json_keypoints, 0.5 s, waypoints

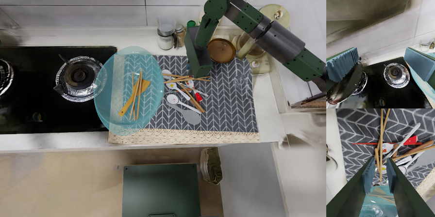R 557 -119 106, 0 2 -100, -99 -16 0, 21. L 458 377 419, 93 2 -36, -10 -95 -31, 86. Camera 226 19 682, 29 -4 -96, -3 -100 3
{"right": {"points": [557.5, -121.6, 226.1, 577.5, -115.6, 106.2, 537.1, -122.4, 106.1]}, "left": {"points": [346.0, 374.4, 462.2, 452.7, 326.5, 402.7, 463.2, 426.8, 435.3]}}

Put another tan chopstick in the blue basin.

{"right": {"points": [563.0, -153.8, 154.1, 578.2, -143.3, 34.1, 542.8, -148.8, 34.5]}, "left": {"points": [346.3, 374.6, 462.2, 453.0, 326.7, 402.7, 463.5, 427.0, 435.4]}}
